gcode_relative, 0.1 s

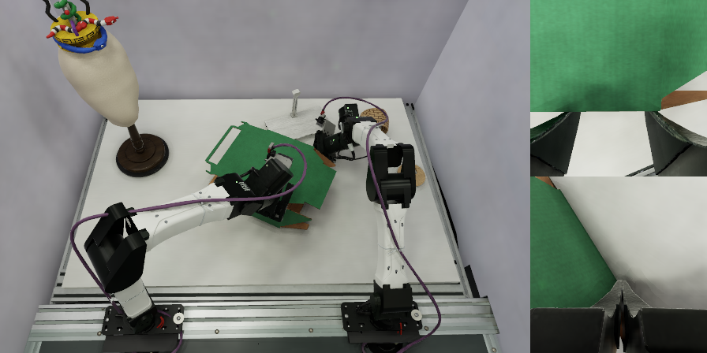R 479 -151 13, 13 73 -67, 15 -68 -72, 0. L 270 -17 124, 54 -27 -80, -45 -89 1, 69. Camera -154 3 952, 53 -1 -85, -1 -100 1

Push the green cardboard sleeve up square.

T1 G91 G1 X-5.5 Y-11.5 Z1.0 A0.8 B0.4 C-3.0 S0.0
T2 G91 G1 X3.1 Y2.2 Z6.4 A0.9 B1.1 C0.0 S69.6
